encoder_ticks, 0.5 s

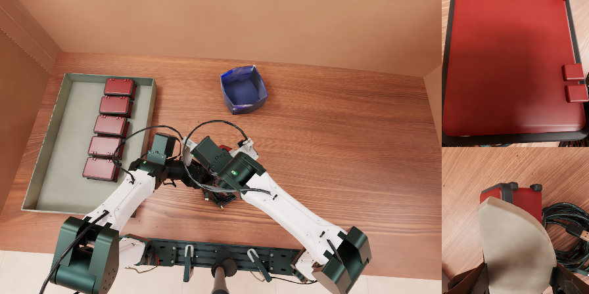R joints 52 97 84 -60 15 97, 267 15 172, 37 6 -93, -68 -66 -31, 45. L joints -12 84 41 -23 50 4, 254 65 106, 10 -80 -59, -49 -55 67, 72. Camera 74 20 893, 33 1 -94, 7 -100 1
2645,3148,3004,1362,2215,3147,45,1912,3003,2514,1784,2617,2094,72

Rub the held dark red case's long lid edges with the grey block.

2561,3151,3005,1355,2192,3151,0,1908,2995,2514,1792,2633,2131,31
